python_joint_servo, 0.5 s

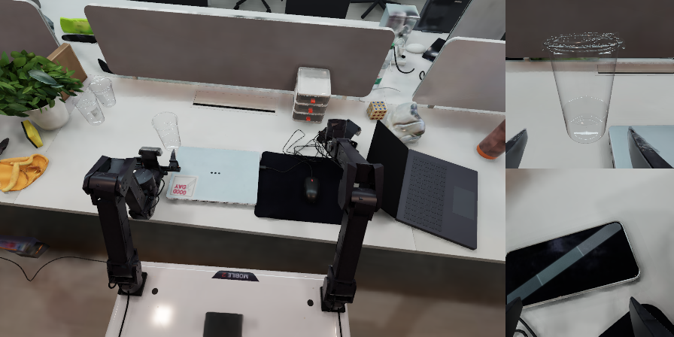R joints -1 123 89 -13 20 33, 559 -359 52, 62 -34 -70, -60 -78 -15, 86. L joints 0 115 26 88 0 -2, 442 309 81, 100 2 -5, 2 -100 0, 86. Camera -184 -49 947, 56 2 -83, 7 -100 3
right.servo_j([-0.014, 2.145, 1.557, -0.226, 0.356, 0.579])
right.gripper.move(0.086)
left.servo_j([0.006, 2.009, 0.456, 1.542, -0.003, -0.029])
left.gripper.move(0.086)

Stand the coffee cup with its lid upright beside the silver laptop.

right.servo_j([-0.024, 2.198, 1.559, -0.170, 0.351, 0.572])
left.servo_j([-0.005, 2.075, 0.605, 1.459, -0.014, -0.031])
